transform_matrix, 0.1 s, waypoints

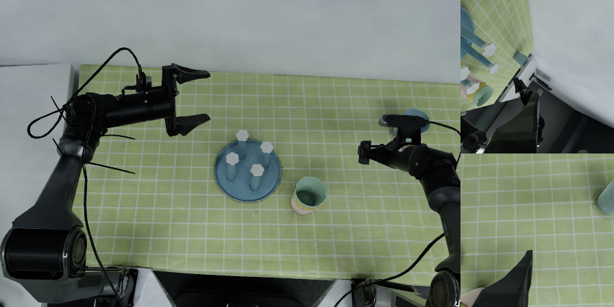R 329 -326 144, 47 0 -88, -1 -100 0, 99. L 364 105 306, 40 -87 -28, 56 0 83, 90. Camera -24 34 945, 38 1 -92, 4 -100 0
right matrix: 0.882 -0.010 0.471 0.329 -0.010 -1.000 -0.002 -0.326 0.471 -0.003 -0.882 0.144; gripper: 0.099
left matrix: 0.721 0.564 0.403 0.364 0.490 -0.003 -0.872 0.105 -0.490 0.826 -0.279 0.306; gripper: 0.090

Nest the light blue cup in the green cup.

right matrix: 0.840 -0.278 0.465 0.413 -0.246 -0.961 -0.130 -0.422 0.483 -0.005 -0.876 0.134; gripper: 0.100
left matrix: 0.722 0.565 0.400 0.364 0.488 -0.005 -0.873 0.105 -0.491 0.825 -0.280 0.307
